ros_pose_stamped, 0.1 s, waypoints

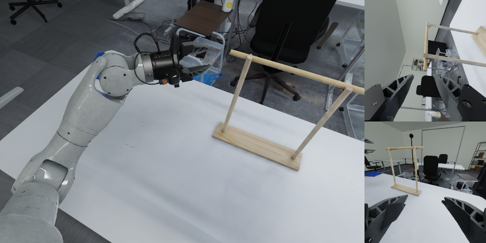R 357 -403 253, 89 38 -26, 39 -92 -2, 79. L 589 162 380, 71 -70 -6, -14 -6 -99, 44. Camera 96 -14 787, 53 27 -81, 46 -89 0
right_pose: {position: {x: 0.3567, y: -0.4029, z: 0.2530}, orientation: {x: -0.778, y: -0.153, z: -0.596, w: 0.127}}
right_gripper: {position: 0.0788}
left_pose: {position: {x: 0.5886, y: 0.1624, z: 0.3797}, orientation: {x: -0.327, y: 0.650, z: -0.650, w: 0.218}}
left_gripper: {position: 0.0441}

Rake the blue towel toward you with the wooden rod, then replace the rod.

left_pose: {position: {x: 0.6144, y: 0.1372, z: 0.3820}, orientation: {x: -0.298, y: 0.665, z: -0.645, w: 0.231}}
left_gripper: {position: 0.0442}
